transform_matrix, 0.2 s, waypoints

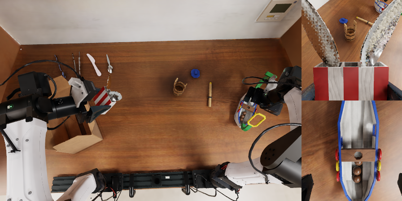R 302 -448 117, 17 -11 -98, -51 -86 1, 93. L 272 180 295, 38 -77 -51, -89 -45 2, 66. Camera 67 31 793, 36 -2 -93, -3 -100 0
right matrix: 0.846 -0.506 0.171 0.302 -0.494 -0.863 -0.107 -0.448 0.202 0.006 -0.979 0.117; gripper: 0.093
left matrix: 0.247 -0.893 0.376 0.272 -0.446 -0.450 -0.774 0.180 0.860 0.024 -0.509 0.295; gripper: 0.066

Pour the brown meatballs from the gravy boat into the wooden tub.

right matrix: 0.848 -0.492 0.198 0.300 -0.481 -0.871 -0.105 -0.453 0.224 -0.006 -0.974 0.122
left matrix: 0.218 -0.901 0.375 0.274 -0.425 -0.434 -0.794 0.178 0.878 0.014 -0.478 0.304; gripper: 0.060
